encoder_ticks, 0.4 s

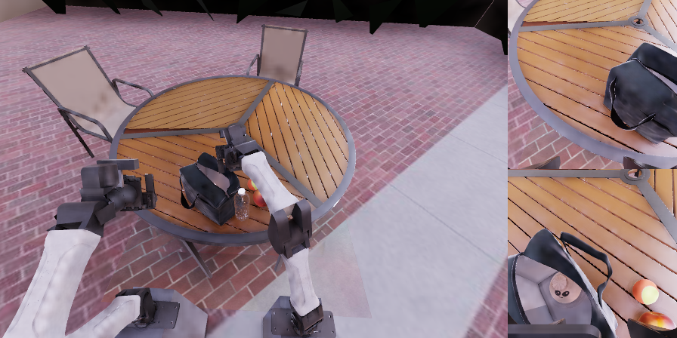R joints 29 126 126 -49 1 11, 475 22 242, 58 30 -75, 34 -93 -11, 74. L joints 6 60 67 -48 0 0, 276 279 307, 76 7 -65, 10 -100 0, 74. Camera -56 -70 883, 65 0 -76, 5 -100 3
2382,3483,3484,1488,2064,2171,74,2119,2726,2810,1501,2052,2053,74

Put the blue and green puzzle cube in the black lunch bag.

2337,3418,3446,1441,2134,2286,74,2119,2726,2810,1501,2052,2053,74
